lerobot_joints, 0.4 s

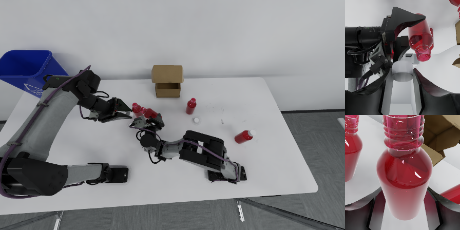R joints 73 128 63 64 69 -30, 294 80 110, 100 7 -1, 6 -86 51, 57. L joints -2 84 79 -83 31 -95, 248 182 229, 1 -51 -86, 100 4 -2, 31. Camera -1 1 728, 44 -3 -90, -1 -100 3
{"right_j1.pos": 72.8, "right_j2.pos": 128.3, "right_j3.pos": 62.8, "right_j4.pos": 64.5, "right_j5.pos": 68.6, "right_j6.pos": -30.1, "right_grip.pos": 65, "left_j1.pos": -2.4, "left_j2.pos": 84.2, "left_j3.pos": 78.8, "left_j4.pos": -82.8, "left_j5.pos": 30.7, "left_j6.pos": -95.5, "left_grip.pos": 35}

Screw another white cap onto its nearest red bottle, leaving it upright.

{"right_j1.pos": 73.9, "right_j2.pos": 131.6, "right_j3.pos": 64.4, "right_j4.pos": 67.7, "right_j5.pos": 70.1, "right_j6.pos": -30.2, "right_grip.pos": 60, "left_j1.pos": -6.7, "left_j2.pos": 88.6, "left_j3.pos": 81.7, "left_j4.pos": -79.4, "left_j5.pos": 28.9, "left_j6.pos": -101.5, "left_grip.pos": 30}
